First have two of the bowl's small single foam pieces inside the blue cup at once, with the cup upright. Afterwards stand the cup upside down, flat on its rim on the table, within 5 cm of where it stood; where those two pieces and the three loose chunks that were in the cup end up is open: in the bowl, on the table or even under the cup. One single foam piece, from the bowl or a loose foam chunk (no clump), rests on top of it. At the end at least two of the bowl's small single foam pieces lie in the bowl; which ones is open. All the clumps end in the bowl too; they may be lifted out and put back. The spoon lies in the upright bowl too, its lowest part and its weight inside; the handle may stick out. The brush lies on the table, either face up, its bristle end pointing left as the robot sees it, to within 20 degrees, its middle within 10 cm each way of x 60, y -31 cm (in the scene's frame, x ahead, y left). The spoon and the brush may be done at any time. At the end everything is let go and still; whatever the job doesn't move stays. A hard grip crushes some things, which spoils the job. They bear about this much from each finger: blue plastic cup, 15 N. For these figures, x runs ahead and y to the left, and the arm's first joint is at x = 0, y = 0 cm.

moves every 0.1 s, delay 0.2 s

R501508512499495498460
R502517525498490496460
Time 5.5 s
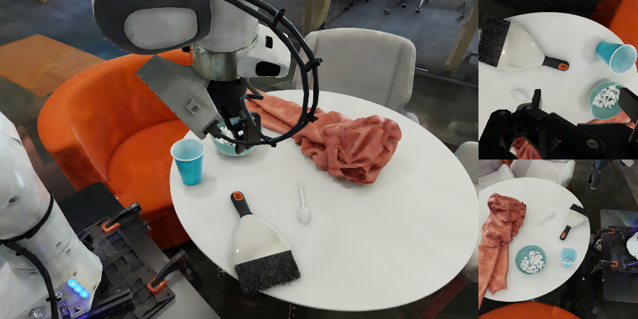C542 R492593362496596526435477573088e386505302

R503523535497486495460
R503528541496484494460
R505529542495483494460
R506529540495483494468
R506528540495483494477
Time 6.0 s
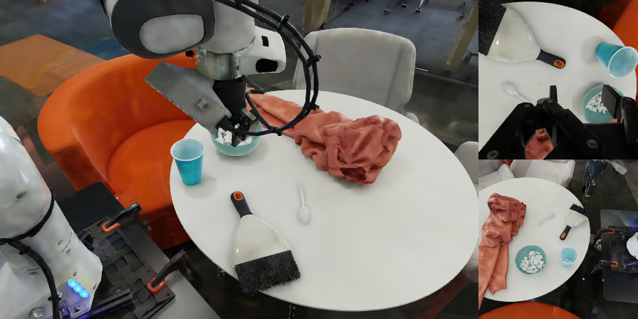C542 R492598372497597524426482565051e390503303

R507528540496483494487
R507527539496483494500
R507527540496482494500
R508527541496482493500
R509526542496483493500
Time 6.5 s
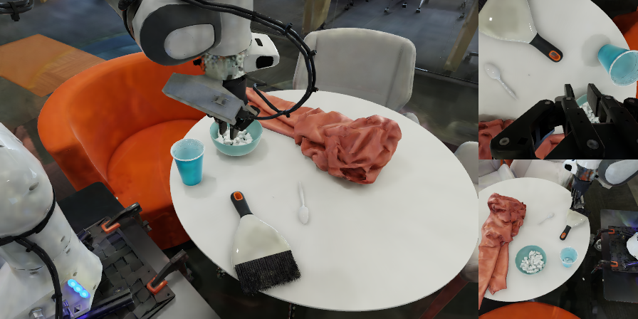C542 R493610388500598518412492547022e403499313

R510525543496483494500
R511526543495483494500
R511525543495483494500
R511526544496483494500
R511527545496482494500
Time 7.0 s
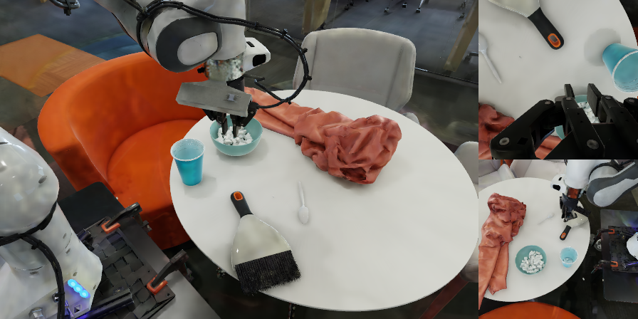C542 R494619401504599514405500530022e412497324

R511527544496482494500
R511527545496483494500
R511528546496483494500
R511527546496483494500
R511528546495482493500
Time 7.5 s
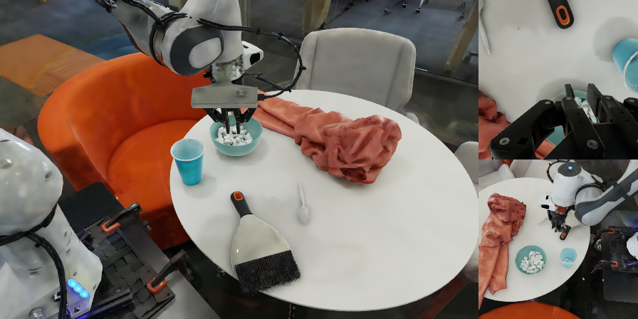C542 R496629415509599511401508509022e421498340

R512528546495482493500
R511528545495483493500
R511528546496482493500
R511528546496482493500
R511527544496483494500
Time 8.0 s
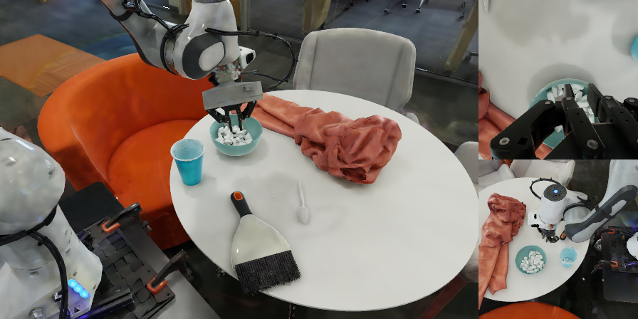C542 R497638430514599508402515488022e427503355

R510521534497487495500
R510518530498489496500
R509514526498490496500
R508512524498491496500
R507511523498492496500
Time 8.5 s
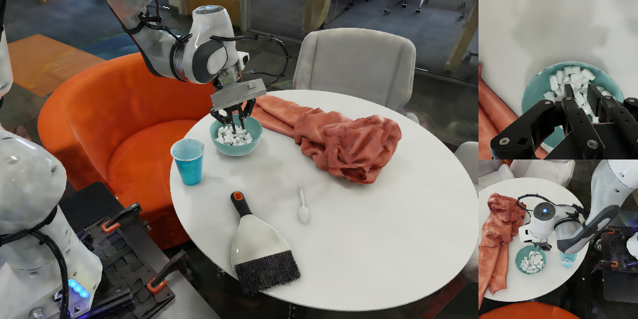C542 R499647442519598507406520472022e431509368

R506509520499493497500
R506508518499494497500
R506507515499494497500
R505507515499494498500
R505506514499494498500
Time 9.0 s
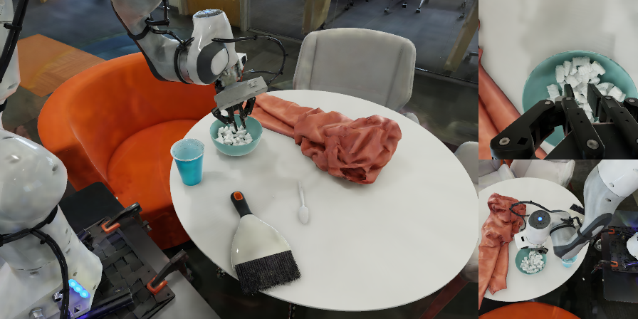C542 R500650448521598506409522464022e433513373

R505506514499495498500
R504504511500496498500
R503503509500497498500
R503502507
R503501506
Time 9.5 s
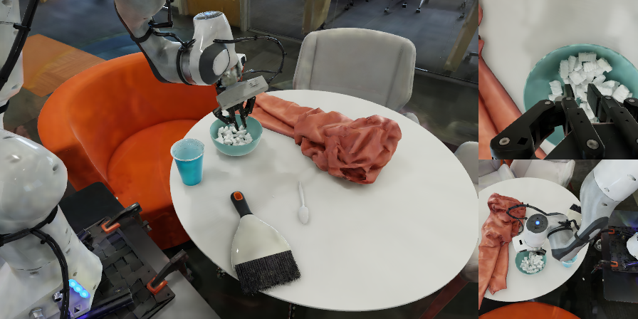C542 R500652451522597506411523461022e433514375

R503500505
R503500505
R503501504
R502501503
R502501501
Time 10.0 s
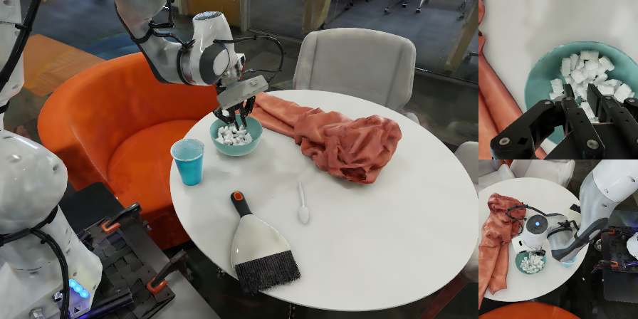C542 R501652452523597507412524459022e433515376

hold
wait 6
R505512498
R510521496
R513528495
R514528496
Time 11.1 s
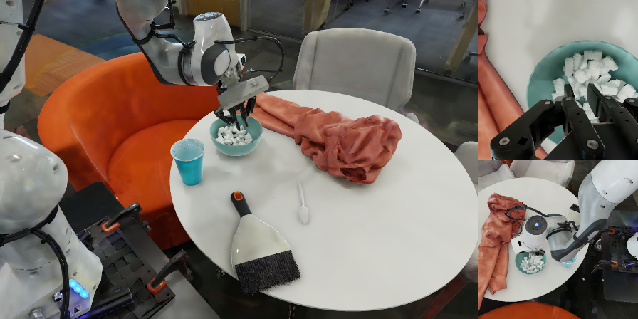C542 R502654452524597507412525459022e434516377

R512525499
R510521501
R508517503
R506515503
R505513503
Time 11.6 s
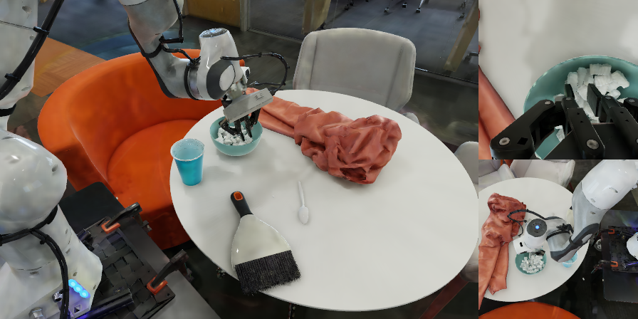C542 R505663450524597506413525458022e437521381

R504512503
R504511503
R504511503
R503509502
R502507502
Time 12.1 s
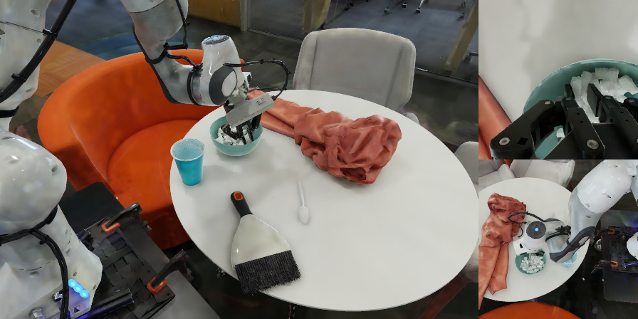C542 R506666451525597506413525458022e439524383

R501504502
R500503502
R500503501
R500503501
R500503501
R500502501
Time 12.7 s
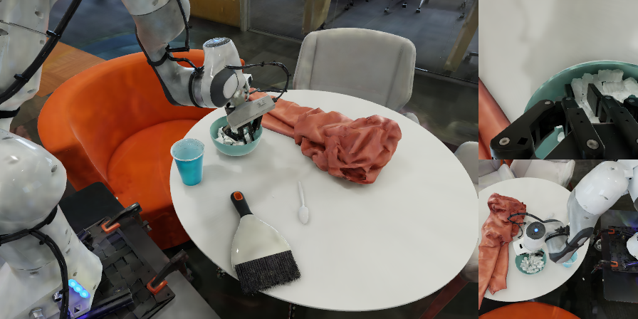C542 R507668451525597506413525458022e439525384

R499502501
R499502501
hold
hold
hold
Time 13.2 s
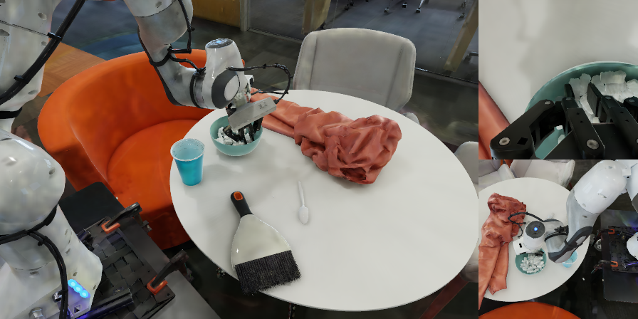C542 R507669451523597507412524459022e441525384

R500498500
R500498500
R500498499
R499498499
R499498499
R499498499
R499498499
R499498499
R499498499
R499498499
R499498499
R499498499
hold
R499499499500500500478
R499500498499500501478
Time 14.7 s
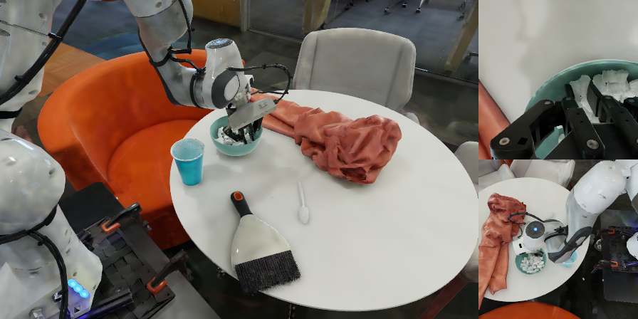C542 R507668451523597507412524459022e441525384

R499500498499500501481
R499500498499500501483
R499500498499500501483
R499500498499500501483
R499500498
hold
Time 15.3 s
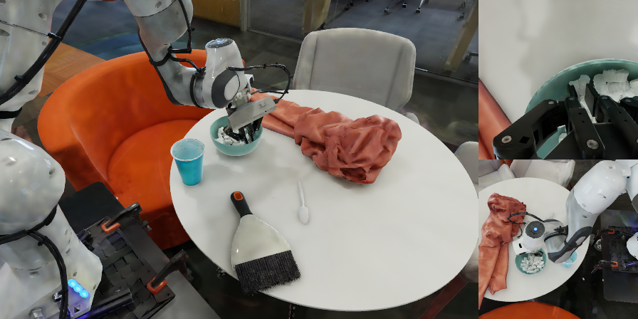C542 R507668452523597507412524459017e441525384

hold
hold
hold
hold
hold
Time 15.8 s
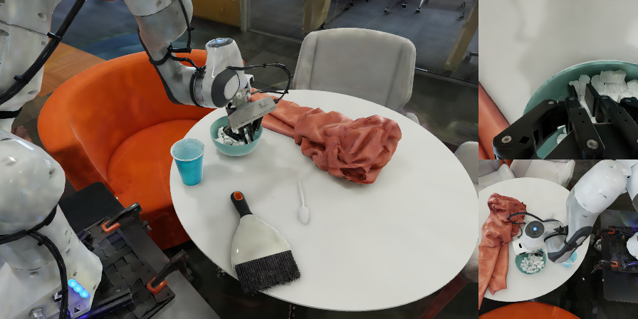C542 R507668451523597506412523458017e441525384

hold
hold
hold
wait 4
R500500500500500499514
hold
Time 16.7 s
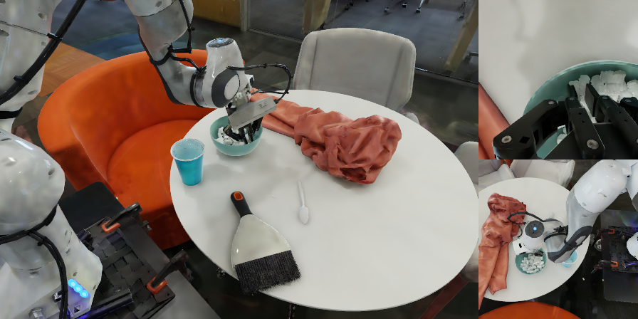C542 R507668451523597506412523459017e441525383

hold
R500500500500500499495
R500500500500500499488
R500500500500500499491
hold
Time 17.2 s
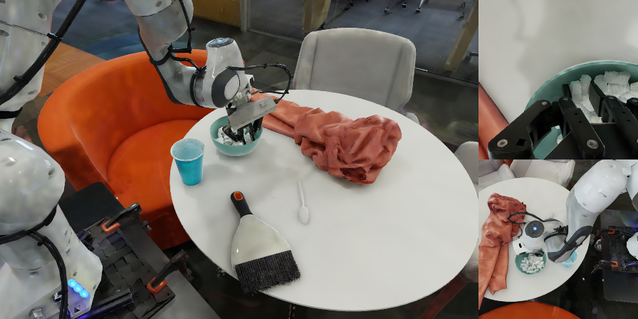C542 R507668451523597506412523459019e441525384

hold
hold
hold
hold
hold
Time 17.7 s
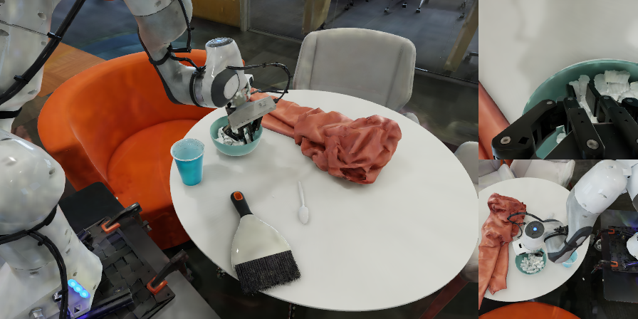C542 R507668451523597506412523458019e441525384

hold
hold
hold
hold
hold
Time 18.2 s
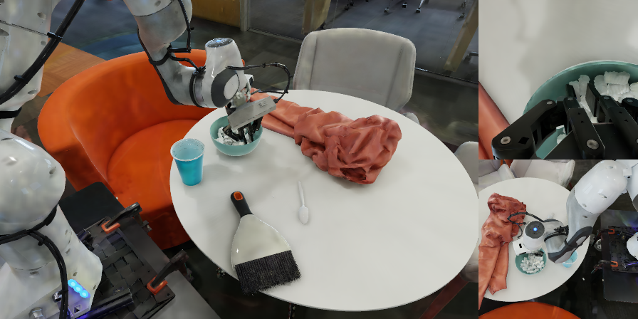C542 R507668451523597506412524459019e440525384

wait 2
R501493501500500501500
R502486501
R501477500498500508500
R500470499495500515500
R499465499494499520500
R500462502494498523500
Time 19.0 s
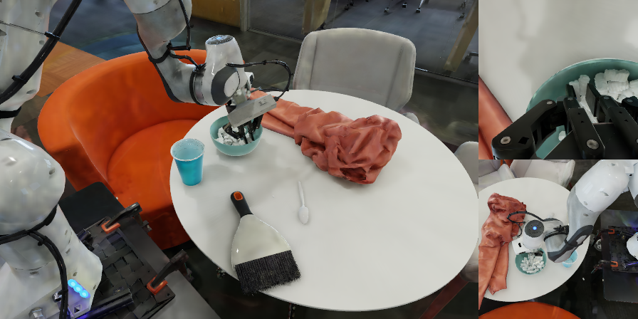C542 R507666451521598505411522459019e441524382

R499472504497498518500
R497484506499498512500
R494495507500498508500
R492501507500498506500
R493501507500498505500
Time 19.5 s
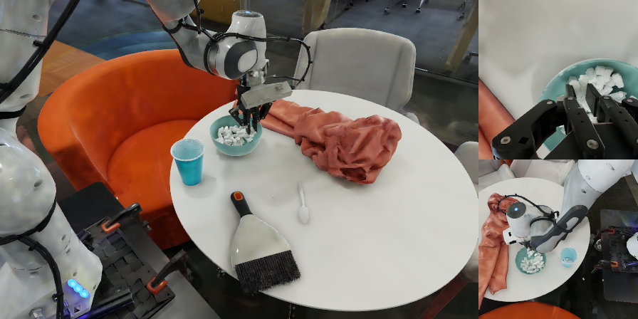C542 R508655449504600499409504459019e445520375

R495501506500499505500
R498501505501499504500
R501501504
R502502502
R502502501
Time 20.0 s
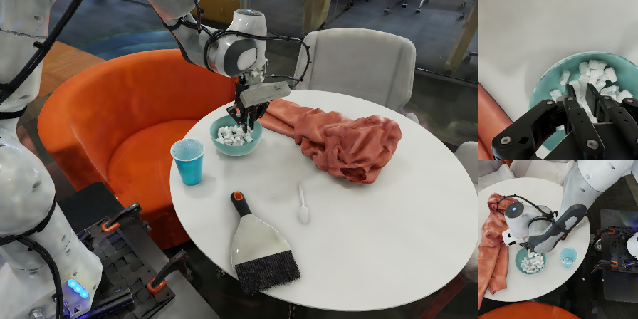C542 R506655451500600500410500457019e445521375

R500502501
hold
hold
hold
hold
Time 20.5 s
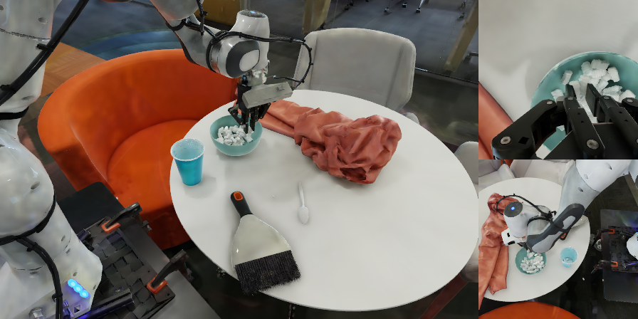C542 R506656451499600500410500457019e446521375

hold
R499482498
R497465497
R491446492499504500500
R484433486499507500500
R471436475500509499500
R459444465500511499500
R450464457499511499500
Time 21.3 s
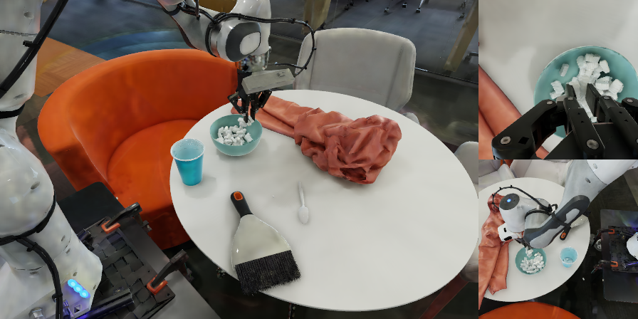C542 R506640451499600500408499460019e441515370

R447478454499511500500
R451488455499510500500
R454494457500509499500
R455496458501509498500
R458497462502509498500
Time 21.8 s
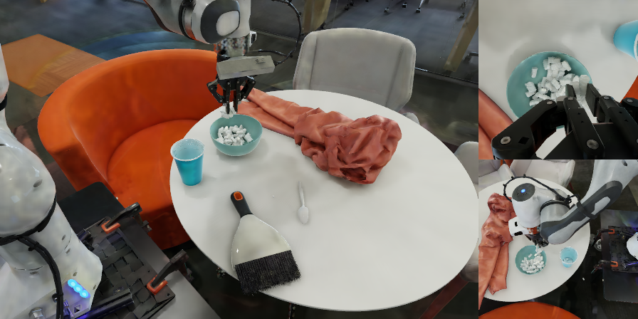C542 R492631440498600498405498470019e431505359

R457499462502509497500
R458500463502509497500
R460501465503509497500
R470499473503507497500
R474501477503506497500
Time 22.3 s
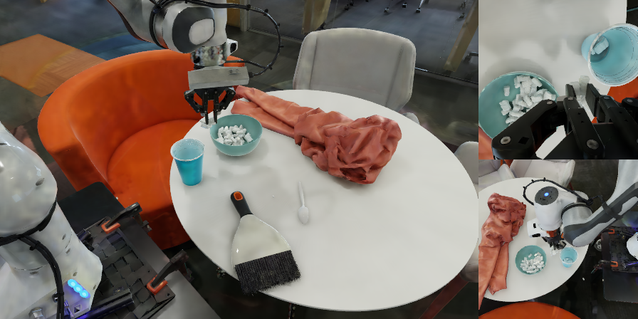C542 R478632429498600497402497478019e423500350

R478503481503505498500
R479505483503505498500
R481505485502504498500
R484503487502504498500
R486502490503504497500
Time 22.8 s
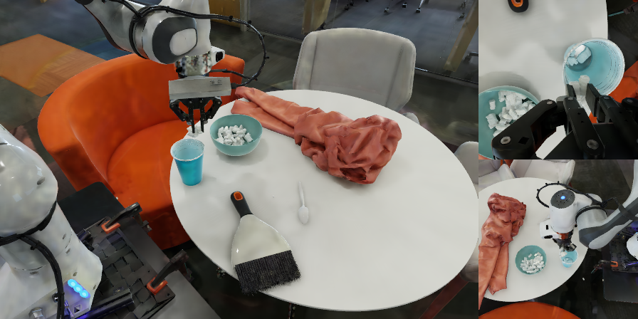C542 R470635421498600498401497484019e418498344

R487501491503503497500
R487501491503503497500
R487501491502503498500
R488500492502503498500
R491499494503503498500
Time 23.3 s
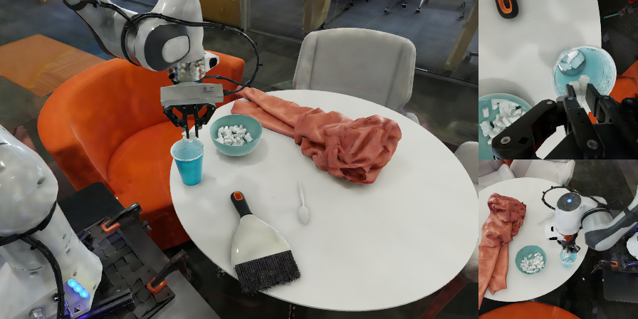C542 R467636419498600498401498486019e417498343

R493498495503502498500
R494497496503502498500
R494497497503502498500
R495497497503502498500
R495497497503502498500
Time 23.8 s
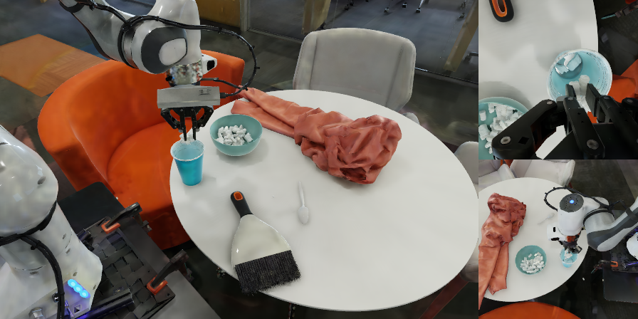C542 R466637418498600498401497487019e416498342

R495497497502501498500
R496497497
R498498498
hold
R502500500
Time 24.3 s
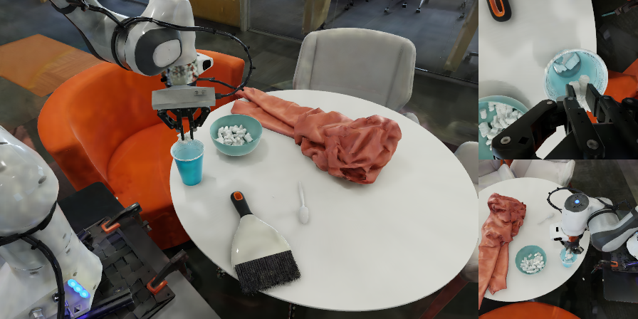C542 R464636418499600500401499488019e414497340

R503501500
R502502501
R502502501
R502502501
R502502501
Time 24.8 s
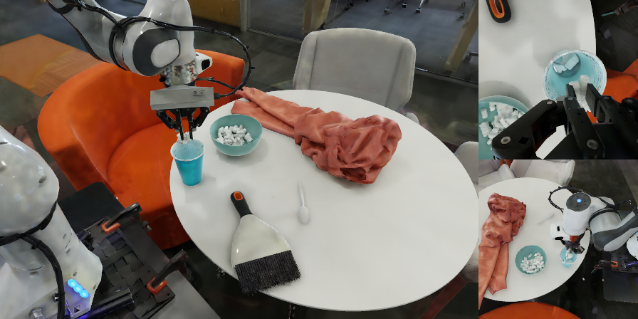C542 R464636417500600500401500488019e414497339

R502502501
R502502501
R502502501
R501501502
R501501502
R501500502
R501499502
R501499501
hold
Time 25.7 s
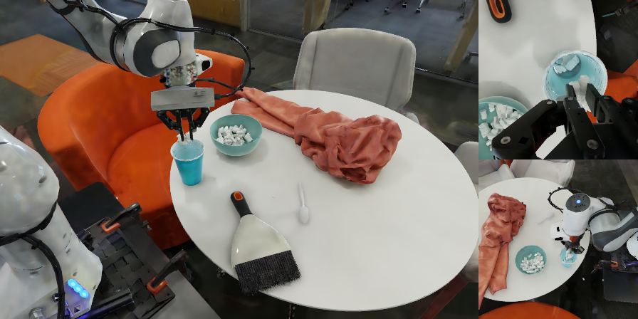C542 R464636417500600500401500488019e414497340

hold
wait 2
R500515499
R500527498
R500536498
R499535497
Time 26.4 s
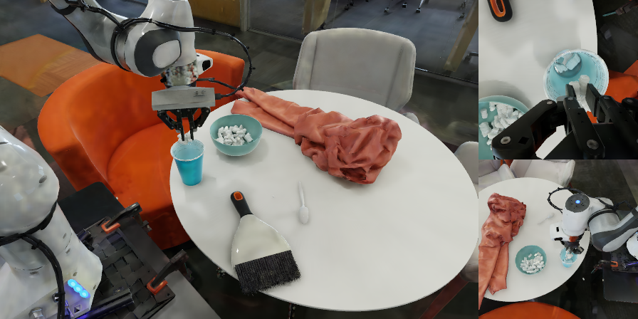C542 R465637418500600500401500488019e415497341

R498532496
R498526497
R498521497
R498516497
R498513497
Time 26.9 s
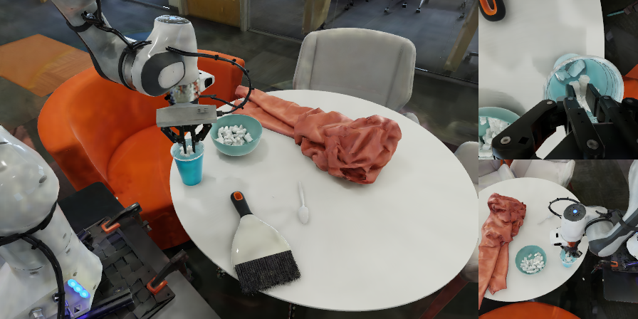C542 R465649418499600499401499487019e421500350

R498511497
R498511497
R498511497
R498510497
R498507497
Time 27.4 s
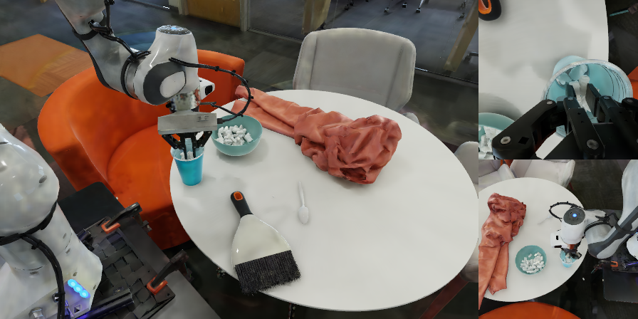C542 R465653418499600499401499487019e424501353

R498504497
R498502498
R498500498
R498500498500501499510
R498500497500501500510
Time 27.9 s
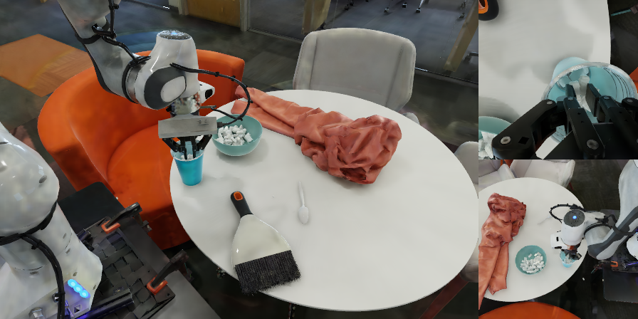C542 R464655417499600499401499487019e425502355

R498499498500500500507
R499499498
hold
R500498499
R500498500
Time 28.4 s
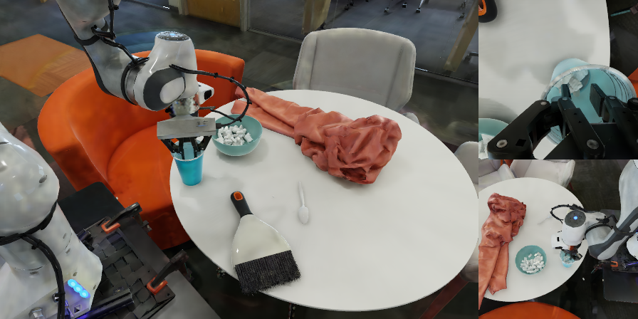C542 R464656417500600499401500488029e425502355

R500498500
R500498500
R500498500
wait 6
R499477502
R498453505
R508450515500502499493
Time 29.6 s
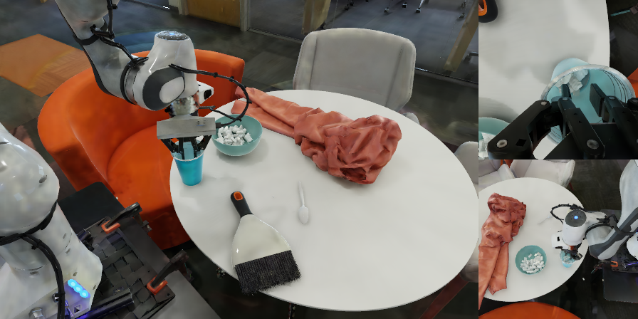C542 R464655417500600500401500488029e424501354

R518455525500504498493
R524468529500506497500
R530486532498508496500
R535498534497510495500
R540505536496511494500
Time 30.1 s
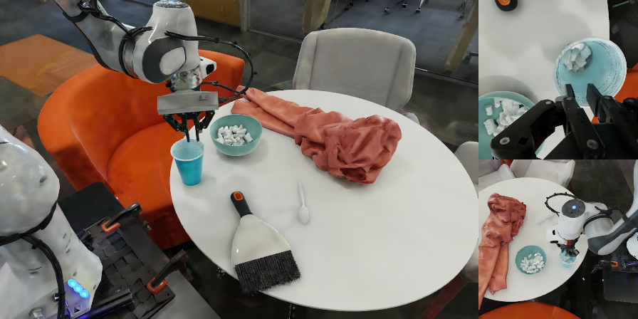C542 R468640423503600502401503490021e419499347

R533509530496509496500
R534511531495509496500
R535511533496509496500
R539510538496510495500
R532510531496508496500
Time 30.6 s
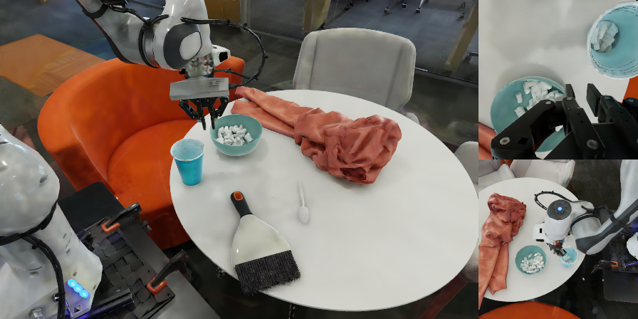C542 R479638433509600501400509500021e424501353

R534515532496509496500
R535519533496510495500
R538521534496510494500
R532521530496508495500
R528525526496508495500
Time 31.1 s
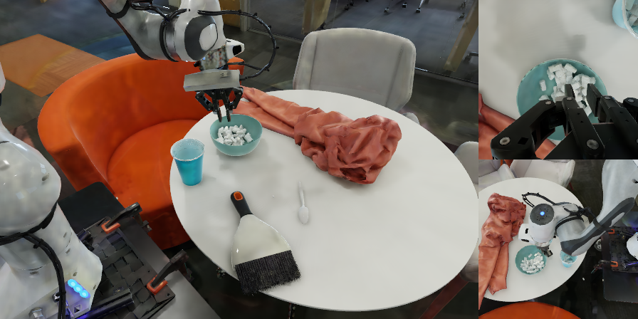C542 R490639442515599499402515510021e429505361

R524527522496507496500
R521527518496506496500
R519525516496506497500
R517523514497505497500
R515520512497505497500
